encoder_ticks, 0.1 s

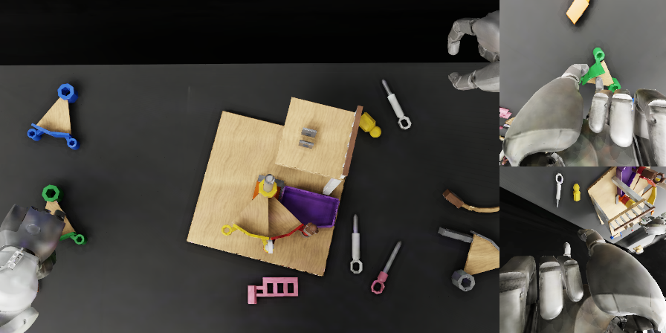R joints 101 -51 -16 70 -81 13 7, 583 -268 250, 2 26 -97, -100 6 0, 30, tips -50 -75 196, -46 -113 196, -26 -77 96, -8 -80 90, 10 -86 79. L joints 109 -78 -61 106 -115 -4 -28, 323 387 44, -1 26 -97, 100 6 0, 27, tips -47 77 193, -45 112 194, -25 79 99, -6 81 93, 14 87 84. Camera 260 33 1030, 20 0 -98, 2 -100 0
3197,1464,1866,2845,1124,2191,2131,30,-50,-75,196,-46,-113,196,-26,-77,96,-8,-80,90,10,-86,79,3292,1166,1351,3259,738,2004,1730,27,-47,77,193,-45,112,194,-25,79,99,-6,81,93,14,87,84

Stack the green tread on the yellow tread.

3197,1464,1866,2845,1124,2191,2131,31,-49,-75,196,-46,-112,196,-26,-77,96,-8,-80,90,10,-86,79,3281,1175,1352,3250,742,1992,1726,29,-47,78,193,-45,112,193,-25,79,99,-6,81,93,14,87,84
